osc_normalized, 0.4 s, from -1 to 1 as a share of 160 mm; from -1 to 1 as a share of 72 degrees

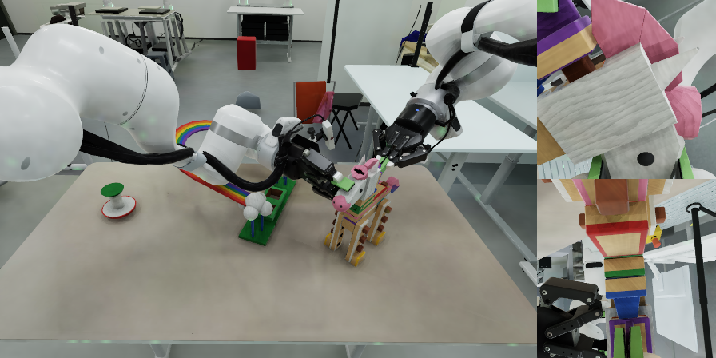R 428 -250 228, -60 63 -50, -72 -69 -1, 6. L 352 -163 225, -72 -69 0, -28 29 91, 42. Camera -69 1 584, 79 -2 -61, -1 -100 2

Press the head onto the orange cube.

[-0.017, 0.020, 0.004, 0.000, 0.000, 0.000, 0.99, 0.000, 0.000, 0.000, 0.000, 0.000, 0.000, 0.94]
